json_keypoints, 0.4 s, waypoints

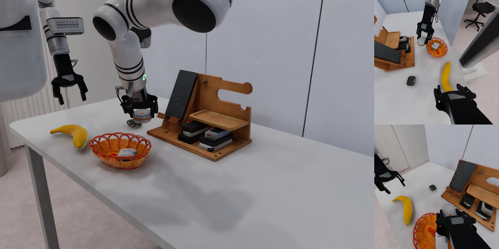R 332 -9 113, 48 43 -77, 67 -75 0, 47. L 272 246 118, -7 -42 -91, -99 17 0, 61. Camera -152 -612 371, 69 63 -35, 67 -74 0
{"right": {"points": [274.2, -60.0, 205.0, 309.5, 16.3, 113.0, 354.2, -33.8, 113.2]}, "left": {"points": [280.3, 295.5, 226.7, 231.7, 252.4, 118.0, 311.5, 238.7, 117.9]}}

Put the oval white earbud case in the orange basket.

{"right": {"points": [231.3, -51.2, 180.2, 243.3, 30.0, 88.8, 290.6, 5.7, 88.8]}, "left": {"points": [280.2, 295.5, 226.5, 231.2, 252.4, 117.8, 311.9, 238.6, 117.7]}}
